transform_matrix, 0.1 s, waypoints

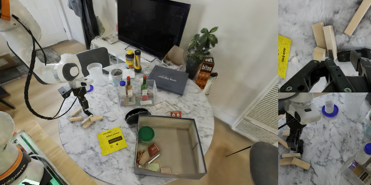R 364 112 58, -22 -31 -92, 23 90 -36, 36. Camera 135 -456 736, 58 41 -70, 59 -81 1
matrix: -0.947 0.232 -0.223 0.364 0.295 0.903 -0.314 0.112 0.129 -0.363 -0.923 0.058; gripper: 0.036

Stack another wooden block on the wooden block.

matrix: -0.909 0.336 -0.248 0.382 0.365 0.927 -0.082 0.061 0.203 -0.165 -0.965 0.064; gripper: 0.044
